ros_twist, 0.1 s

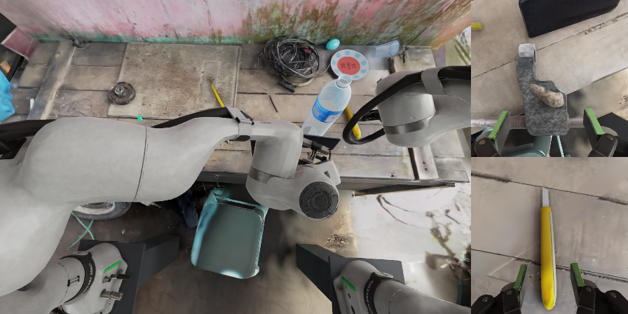R 591 -487 71, 43 10 -90, 24 -97 0, 57. L 357 -216 73, 35 -13 -93, -35 -94 0, 91. Camera 213 -36 727, 28 4 -96, 6 -100 -3

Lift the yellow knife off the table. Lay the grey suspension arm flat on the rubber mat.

right_twist: {linear: {x: 0.023, y: 0.011, z: -0.083}, angular: {x: 0.00, y: 0.00, z: 0.00}}
right_gripper: {position: 0.056}
left_twist: {linear: {x: 0.006, y: 0.004, z: -0.089}, angular: {x: -0.01, y: 0.00, z: -0.02}}
left_gripper: {position: 0.091}
